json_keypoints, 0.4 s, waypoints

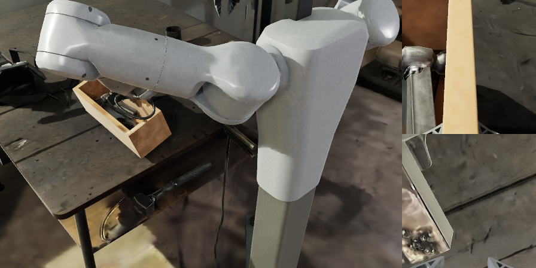R 471 -213 588, 16 -7 -98, 42 91 1, 23. L 479 158 445, 75 -19 -64, 1 -96 29, 14. Camera -446 660 1107, 60 -51 -62, -65 -76 0
{"right": {"points": [451.4, -205.0, 706.1, 461.8, -232.8, 587.8, 479.9, -193.7, 588.1]}, "left": {"points": [389.4, 181.1, 520.9, 479.2, 142.0, 449.5, 478.9, 174.4, 439.5]}}

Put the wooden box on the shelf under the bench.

{"right": {"points": [451.3, -205.1, 706.0, 461.9, -232.7, 587.7, 479.8, -194.0, 588.0]}, "left": {"points": [394.0, 182.9, 550.4, 486.1, 148.2, 481.0, 486.2, 167.1, 474.5]}}
